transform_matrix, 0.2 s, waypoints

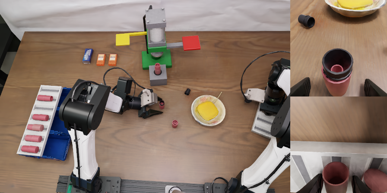R 326 -428 29, -11 -27 -96, 92 -39 0, 36. L 337 20 13, 8 -91 -40, -100 -9 0, 58. Camera -6 -4 856, 41 10 -90, 6 -100 -8
right matrix: 0.369 0.923 -0.112 0.326 0.883 -0.386 -0.268 -0.428 -0.290 0.000 -0.957 0.029; gripper: 0.036
left matrix: 0.039 -0.996 0.079 0.337 -0.401 -0.088 -0.912 0.020 0.915 0.004 -0.403 0.013; gripper: 0.058

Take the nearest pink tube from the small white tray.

right matrix: 0.362 0.925 -0.113 0.325 0.887 -0.379 -0.262 -0.426 -0.286 -0.005 -0.958 0.027; gripper: 0.035
left matrix: 0.041 -0.996 0.078 0.336 -0.401 -0.087 -0.912 0.020 0.915 0.006 -0.403 0.013
